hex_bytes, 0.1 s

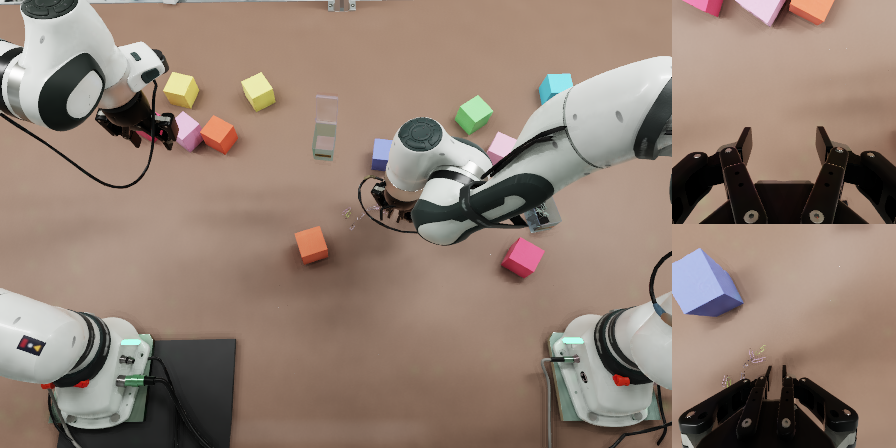R 127 994 395, -1 100 -1, 85 0 -52, 20. L -376 795 473, 0 100 0, 99 0 -11, 63. Camera 1036, -1 94 35, 100 1 0

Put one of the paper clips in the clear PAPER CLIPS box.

78676D7F880E7FA861C548008008008008008004C2
